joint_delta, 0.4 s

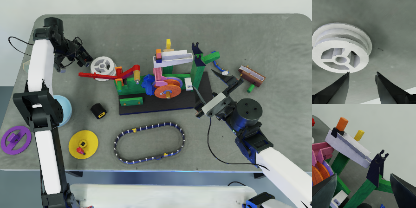R joints 24 68 35 28 -5 -33, 365 -127 243, 87 49 -12, 47 -71 52, 69. L joints 7 145 143 -67 26 -128, 574 304 82, 35 -39 -85, 75 66 1, 35. Camera -2 7 851, 43 2 -90, 2 -100 -1

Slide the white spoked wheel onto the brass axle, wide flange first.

R437412490373463598501 L500506503500494501501
